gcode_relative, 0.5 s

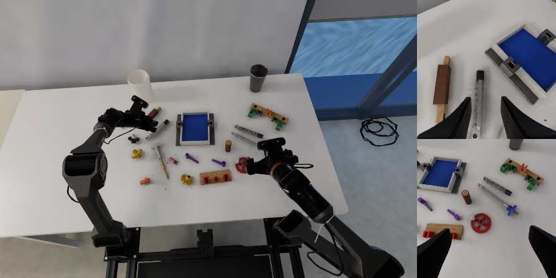R 211 -228 234, 68 10 -73, 16 -99 2, 100. L 470 199 108, 44 -45 -78, -65 -75 7, 38. Camera -124 -39 979, 49 0 -87, -5 -100 -3

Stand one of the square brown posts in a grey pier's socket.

T2 G91 G1 X56.7 Y31.1 Z-54.7 A0.6 B-5.0 C1.2 S37.6
